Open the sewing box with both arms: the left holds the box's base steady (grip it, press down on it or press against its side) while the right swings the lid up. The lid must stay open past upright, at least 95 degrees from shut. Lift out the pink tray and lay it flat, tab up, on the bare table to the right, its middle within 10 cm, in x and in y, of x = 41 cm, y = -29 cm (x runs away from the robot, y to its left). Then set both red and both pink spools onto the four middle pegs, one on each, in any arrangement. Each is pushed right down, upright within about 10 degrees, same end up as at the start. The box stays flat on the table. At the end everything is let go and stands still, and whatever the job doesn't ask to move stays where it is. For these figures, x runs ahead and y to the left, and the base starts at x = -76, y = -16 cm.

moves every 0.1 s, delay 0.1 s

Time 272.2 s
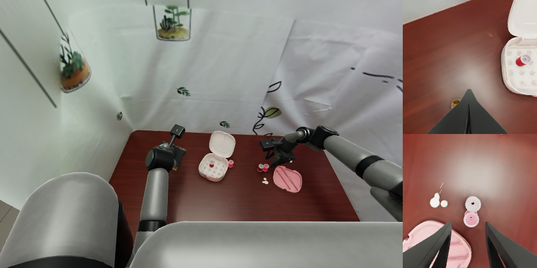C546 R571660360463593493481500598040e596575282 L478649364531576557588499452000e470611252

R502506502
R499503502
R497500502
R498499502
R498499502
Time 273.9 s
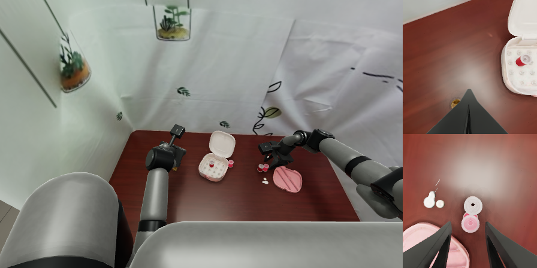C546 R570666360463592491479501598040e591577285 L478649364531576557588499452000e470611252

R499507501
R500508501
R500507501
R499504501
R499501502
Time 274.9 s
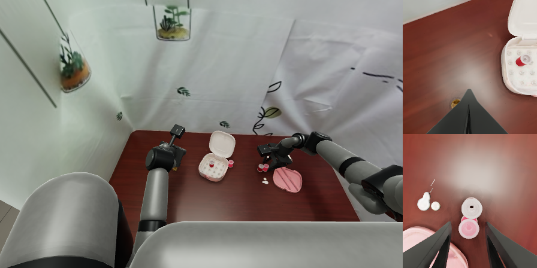C546 R570669360463592492479500598040e589578287 L478649364531576557588499452000e470611252

hold
R502501500
R503501500
R503501500500500500495
R500500501500500500495
R499501501500500500490
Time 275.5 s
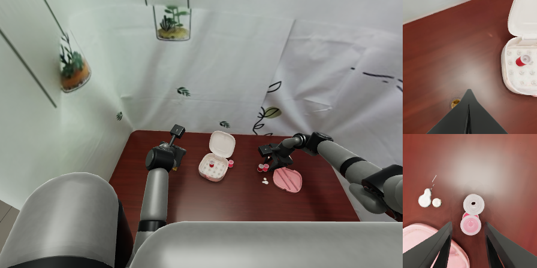C546 R571669360463593492479500598035e589578287 L478649364531576557588499452000e470611252

R499501501500500500490
R499501501500500500490
R499500501500500500490
R499500500500500500490
R500500500500500500490
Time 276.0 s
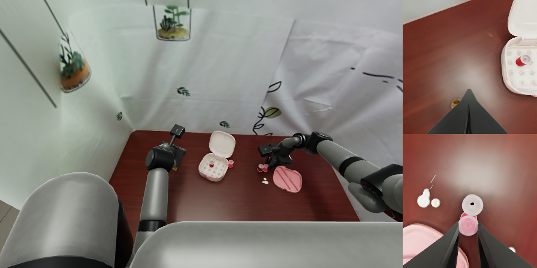C546 R571669360463593492479500598020e588578287 L478649364531576557588499452000e470611252

R501502499500500500495
R500502499500500500495
R500501500500500500495
R500501499500500500505
hold
hold
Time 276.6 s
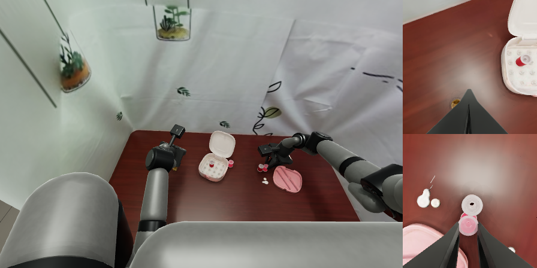C546 R571669361463593492478500598020e589577287 L478649364531576557588499452000e470611252

hold
hold
R501488500
R500475500
R503469498
R506470496
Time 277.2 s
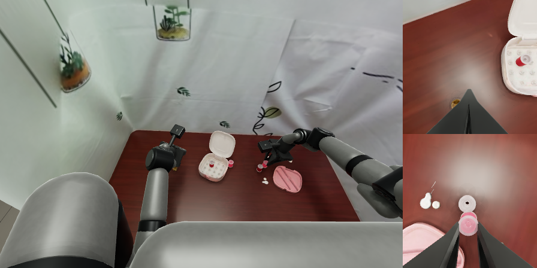C546 R570660362462592494479498598020e593576284 L478649364531576557588499452000e470611252

R505484496
R503497497
R501502497
R499502497
R499502497
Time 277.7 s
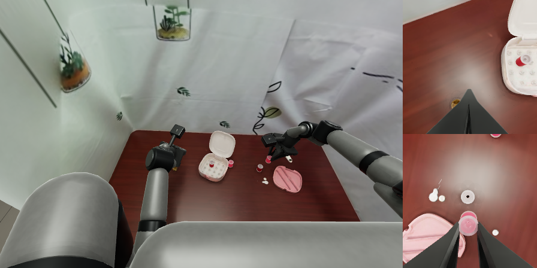C546 R571655362463593494479498598020e597573282 L478649364531576557588499452000e470611252

R499503497
R499502498
R499501499
hold
hold
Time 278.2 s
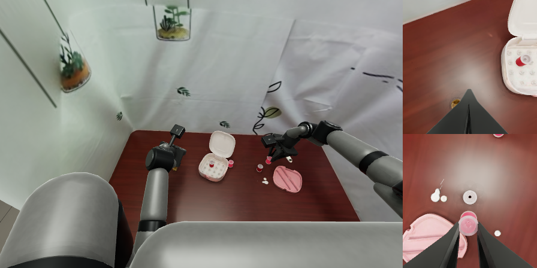C546 R571656361463593493478499598020e597572282 L478649364531576557588499452000e470611252

hold
Re501488507
Re500475515
R503497505e497468519
R508492509e494469519
R505493508
R503497505
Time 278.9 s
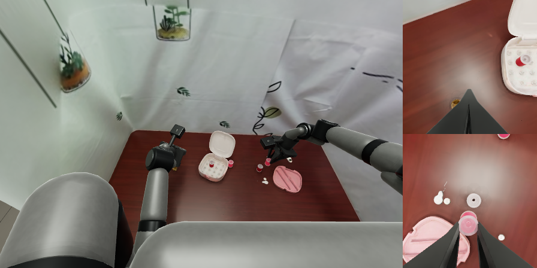C546 R570656360464593491478501597020e596564288 L478649364531576557588499452000e470611252

R504500502
R503501500
R503501499
R502500501
hold
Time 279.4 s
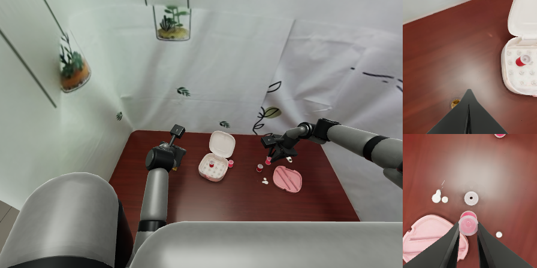C546 R571656361463593492479500598020e596562289 L478649364531576557588499452000e470611252

hold
hold
hold
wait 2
R490500500500508500500
R480500500500516500500
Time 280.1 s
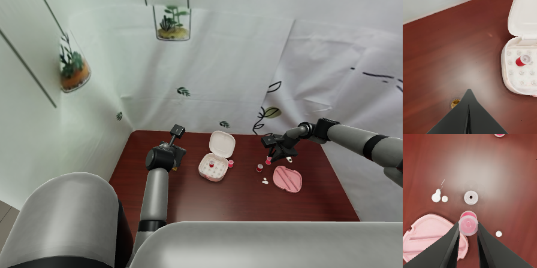C546 R570656361463593493481500598020e596561289 L478649364531576557588499452000e470611252

R475500499500518500500
R480499501500519499500
R482500501500520499500
R479500500500519499500
R478501498499519500500
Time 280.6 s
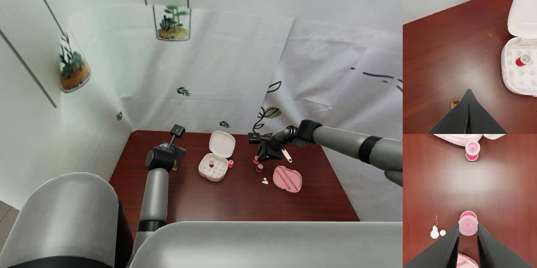C546 R557655362463593506514499599020e598561287 L478649364531576557588499452000e470611252

R477502498499519500500
R475502498499519500500
R472503496499519501500
R472502497499519501500
R474502499500519500500
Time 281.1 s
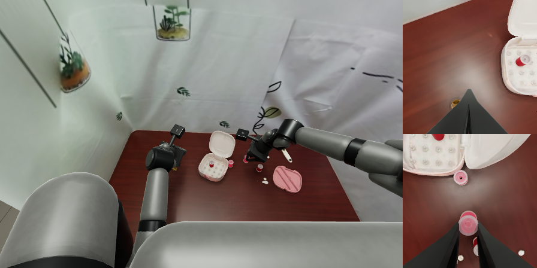C546 R546655362468593518546499589020e595565287 L478649364531576557588499452000e470611252

R473502498500519501500
R471503496499519501500
R473504496498519501500
R471503496499519501500
R471503496499519502500
